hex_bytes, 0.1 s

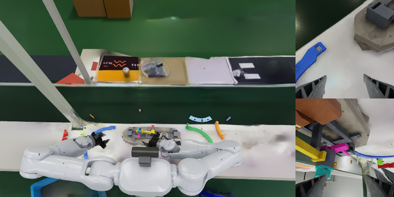R -51 1176 409, -71 55 44, -53 -1 -85, 45. L -328 1225 432, 44 76 49, 71 4 -70, 45. Camera 1317, -2 85 53, 100 2 0

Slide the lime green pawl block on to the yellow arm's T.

8008008008008008007317CD7CC7E484C8047C0701
